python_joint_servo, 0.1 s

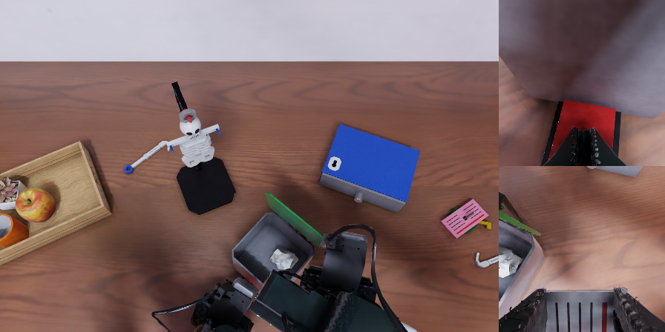R joints 58 70 54 -68 37 67, 193 -137 161, 55 -26 -80, -25 -96 14, 43. L joints -68 87 9 38 -27 -22, 185 21 26, 69 -43 -58, -53 -85 0, 0. Camera 74 -4 803, 44 1 -90, 0 -100 -1
right.servo_j([1.011, 1.226, 0.938, -1.191, 0.640, 1.173])
right.gripper.move(0.043)
left.servo_j([-1.181, 1.524, 0.155, 0.669, -0.466, -0.391])
left.gripper.move(0.000)

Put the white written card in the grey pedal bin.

right.servo_j([1.081, 1.579, 1.201, -1.313, 0.780, 1.648])
right.gripper.move(0.032)
